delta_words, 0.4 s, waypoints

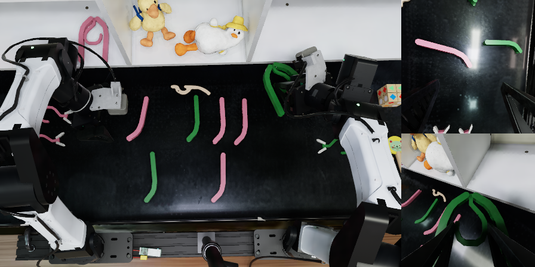R 213 745 308, -47 68 57, 86 20 48, 46. L -212 803 226, 43 87 -24, 3 -28 -96, 91. Camera 891, 1 97 24, 100 -1 0

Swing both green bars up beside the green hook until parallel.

R right 23 down 16 away 100 cw 28 tipright 10 close 46 L left 127 down 19 away 29 tipaway 9 cw 7 tipleft 22 open 1
